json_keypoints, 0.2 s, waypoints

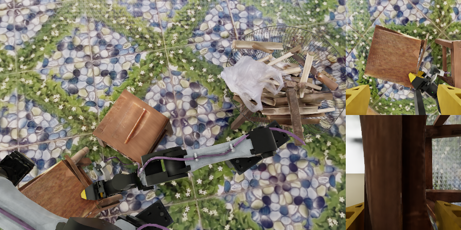R 213 352 255, 32 93 -16, 3 -18 -98, 58. L 300 405 618, 26 14 -95, 32 -94 -5, 64. Camera 25 86 1348, 24 -16 -96, -55 -83 0
{"right": {"points": [173.9, 240.3, 275.0, 211.8, 359.2, 293.5, 213.9, 344.9, 217.0]}, "left": {"points": [268.2, 388.1, 732.6, 313.1, 365.7, 615.9, 286.0, 444.9, 620.3]}}

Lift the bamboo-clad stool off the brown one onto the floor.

{"right": {"points": [174.0, 238.8, 271.6, 211.9, 354.1, 266.9, 212.7, 346.2, 230.2]}, "left": {"points": [267.8, 381.8, 730.5, 315.3, 354.3, 615.8, 285.7, 433.0, 615.5]}}
